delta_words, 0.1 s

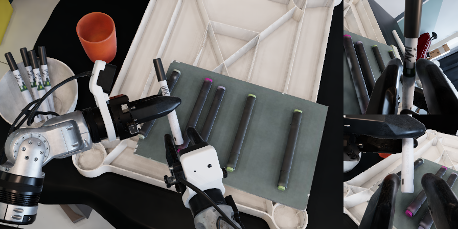R 13 602 245, -31 20 93, 95 0 32, 23. L -2 572 292, 93 8 36, 26 -82 -51, 13. Camera 733, 0 90 43, 100 0 0

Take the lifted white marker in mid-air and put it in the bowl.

R right 7 up 5 near 21 cw 1 open 5 L left 8 up 6 away 10 tipaway 0 close 13
